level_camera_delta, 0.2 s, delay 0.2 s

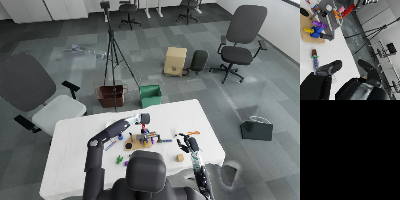R 194 945 437, -63 30 71, 25 -79 55, 32, tips 17 14 127, 21 76 147, 6 38 86, -11 34 83, -29 33 81. L -53 925 547, -7 86 50, 99 -1 15, 15, tips -34 15 128, -32 64 144, -11 34 84, 6 36 82, 22 39 80. Camera 1186, 0 78 63, 100 0 0

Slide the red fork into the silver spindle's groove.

R500500500500500500508t500500500i500500500 L502501496501499500485t500500500i500500500
